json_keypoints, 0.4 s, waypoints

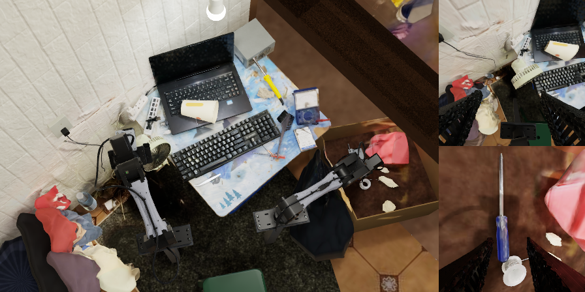R 218 -692 43, 30 -24 -92, 1 -97 26, 54. L 268 275 710, 52 2 -85, 1 -100 -2, 93. Camera -355 84 2518, 31 -6 -95, -19 -98 0
{"right": {"points": [182.6, -663.2, 153.7, 217.8, -656.6, 33.3, 218.6, -728.4, 52.5]}, "left": {"points": [205.2, 272.2, 811.9, 269.0, 218.3, 708.9, 267.5, 331.0, 710.7]}}

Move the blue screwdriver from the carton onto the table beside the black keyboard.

{"right": {"points": [183.1, -661.2, 128.6, 217.5, -651.6, 8.3, 218.5, -723.1, 25.3]}, "left": {"points": [205.5, 272.2, 812.2, 269.6, 217.8, 709.3, 268.1, 331.7, 711.2]}}
